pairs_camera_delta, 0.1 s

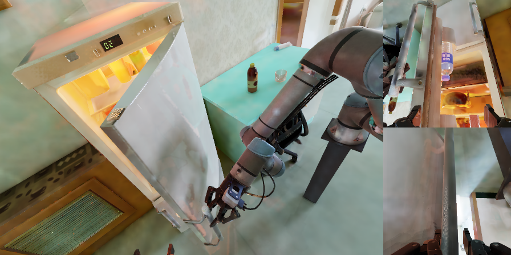R 62 315 592, -55 83 11, 57 47 -68, 34. L -97 319 453, 6 -25 97, -97 22 12, 87. Camera 808, -25 -69 -68

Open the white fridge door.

R: position x=+24 y=-6 z=-7 rotation rx=-1.0 ry=-2.2 rz=-1.7 grip=-1 | L: position x=+0 y=+0 z=+0 rotation rx=+0.0 ry=+0.0 rz=+0.0
